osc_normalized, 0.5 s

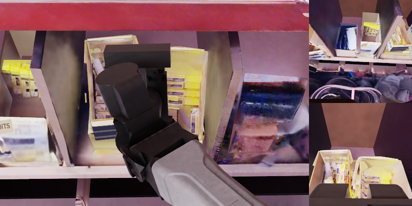R 578 -24 176, 89 -12 -45, -10 -99 8, 3. L 333 247 313, 73 0 -69, 0 -100 0, 73. Camera 153 0 829, 53 -4 -84, -7 -100 1

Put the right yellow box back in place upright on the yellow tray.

[0.102, -0.016, -0.004, 0.003, 0.003, 0.073, 1.00, 0.000, 0.000, 0.000, 0.000, 0.000, 0.000, -0.99]
